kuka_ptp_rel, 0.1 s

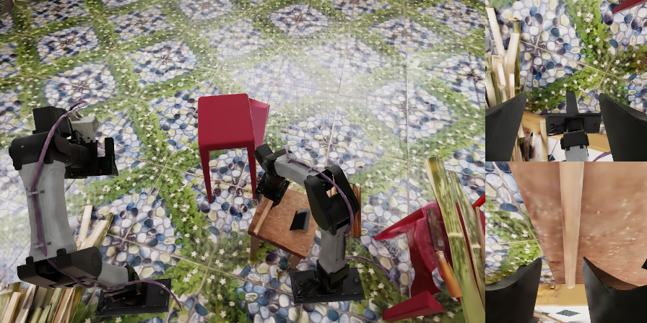R joints 25 110 73 -51 0 57, 290 -140 287, 4 2 -100, -52 -85 -4, 48. L joints 12 86 110 -86 6 9, 279 354 570, 48 -2 -88, 1 -100 2, 87. Camera -153 -43 1234, 56 -2 -83, -5 -100 -2

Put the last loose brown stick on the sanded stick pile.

R: PTP_REL {A1 0.01, A2 0.06, A3 0.08, A4 -0.06, A5 0.00, A6 0.00}
R: GRIP(47.8)
